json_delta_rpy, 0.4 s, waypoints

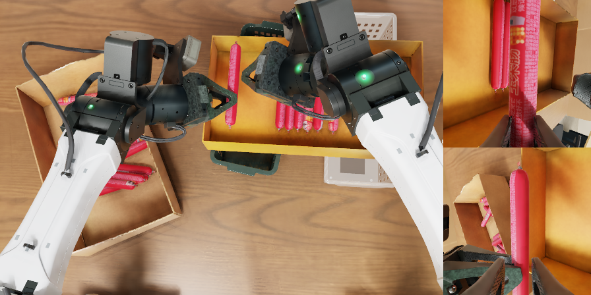R 391 10 250, 26 65 -71, -7 -73 -69, 21. L 365 51 218, 24 -77 -59, 0 -61 79, 16. Camera 144 -3 875, 21 9 -97, 2 -100 -9

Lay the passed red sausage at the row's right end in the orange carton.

{"right": {"position": {"x": -0.5, "y": 1.7, "z": 2.0}, "rotation": {"roll": 0.7, "pitch": 0.1, "yaw": 0.7}, "grip": 0.21}, "left": {"position": {"x": -2.3, "y": -1.5, "z": 6.8}, "rotation": {"roll": -0.2, "pitch": -1.0, "yaw": -0.3}, "grip": 0.10}}
